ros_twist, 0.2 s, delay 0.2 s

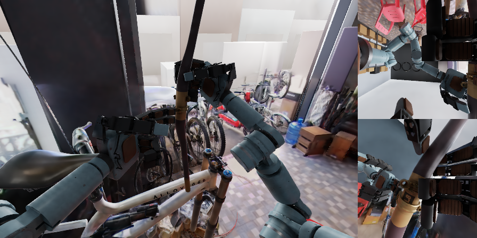R 472 -134 1619, -25 97 -1, -97 -25 1, 28, tips -72 -76 105, -76 -116 113, -51 -122 109, -14 -81 61, 5 -92 53. L 341 -69 1519, -52 -85 8, 78 -50 -37, 143, tips -81 48 120, -116 207 91, -91 219 86, -12 82 60, 8 92 52. Base. Head -15 25. Camera 43 -13 1697, 87 -23 -44, -26 -96 -1

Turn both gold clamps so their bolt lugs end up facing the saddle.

right_twist: {linear: {x: 0.000, y: 0.000, z: 0.000}, angular: {x: 0.00, y: 0.00, z: 0.00}}
right_gripper: {position: 0.000}
right_thumb: {thumb_x: 0.000, thumb_y: 0.000, thumb_z: 0.000}
right_index: {index_x: 0.000, index_y: 0.000, index_z: 0.000}
right_middle: {middle_x: 0.000, middle_y: 0.000, middle_z: 0.000}
right_ring: {ring_x: 0.000, ring_y: 0.000, ring_z: 0.000}
right_little: {little_x: 0.000, little_y: 0.000, little_z: 0.000}
left_twist: {linear: {x: 0.000, y: 0.000, z: 0.000}, angular: {x: 0.00, y: 0.00, z: 0.00}}
left_gripper: {position: 0.145}
left_thumb: {thumb_x: 0.000, thumb_y: 0.000, thumb_z: 0.000}
left_index: {index_x: 0.000, index_y: 0.000, index_z: 0.000}
left_middle: {middle_x: 0.000, middle_y: 0.000, middle_z: 0.000}
left_ring: {ring_x: 0.000, ring_y: 0.000, ring_z: 0.000}
left_little: {little_x: 0.000, little_y: 0.000, little_z: 0.000}
cmd_vel: {linear: {x: 0.000, y: 0.000}, angular: {z: 0.00}}
head: {pan: 0.00, tilt: 0.00}
